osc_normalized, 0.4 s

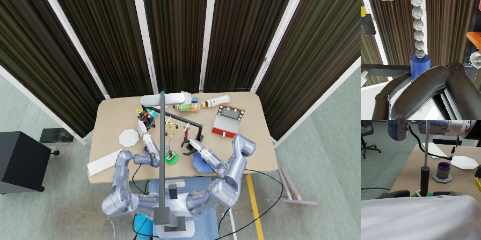R 323 -66 139, -15 92 -36, 99 16 1, 38, tips -11 91 132, -25 117 152, -27 73 96, -43 81 86, -57 79 69. L 544 130 193, 80 -58 17, 58 81 5, 23, tips 19 87 121, 44 106 142, 37 72 85, 53 78 76, 67 77 62. Camera -114 -38 1331, 48 -2 -88, -6 -100 -1

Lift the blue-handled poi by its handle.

[0.000, 0.000, 0.000, 0.000, 0.000, 0.000, 0.13, 0.000, 0.000, 0.000, 0.000, 0.000, 0.000, 0.000, 0.000, 0.000, 0.000, 0.000, 0.000, 0.000, 0.000, 0.000, 0.014, -0.002, -0.038, 0.001, -0.003, 0.004, 1.00, 0.000, 0.000, 0.000, 0.000, 0.000, 0.000, 0.000, 0.000, 0.000, 0.000, 0.000, 0.000, 0.000, 0.000, 0.000]
